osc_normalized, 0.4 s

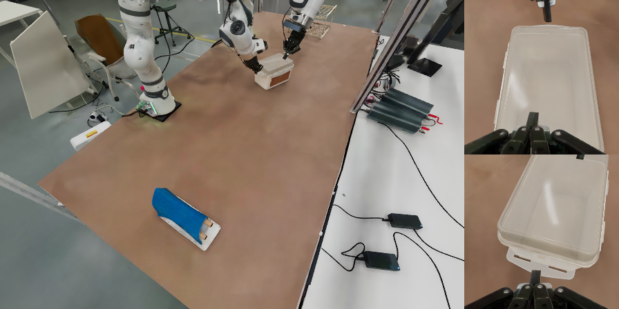R 386 -80 117, 9 52 -85, 99 -17 0, 0. L 493 103 146, -23 -48 -85, -91 43 1, 0. Camera 824 -1098 773, -31 50 -81, 87 50 -3

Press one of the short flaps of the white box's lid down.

[0.015, 0.059, -0.091, 0.000, 0.001, -0.068, 1.00, 0.000, 0.000, 0.000, 0.000, 0.000, 0.000, 1.00]
